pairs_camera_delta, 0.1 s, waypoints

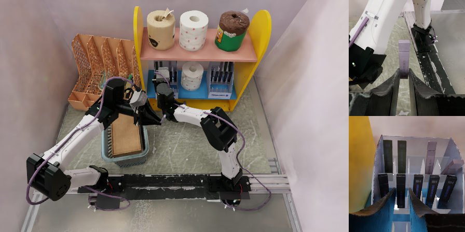R -64 -198 963, -8 -88 47, 100 -8 3, 19. L -60 19 741, 97 25 1, -20 81 -55, 13. Camera 951, 3 -51 -86

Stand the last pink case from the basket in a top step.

R: position x=+3 y=+16 z=-49 rotation rx=+0.9 ry=-0.8 rz=+0.5 grip=-1 | L: position x=+1 y=-1 z=+0 rotation rx=-0.1 ry=+0.2 rz=+0.0 grip=-13
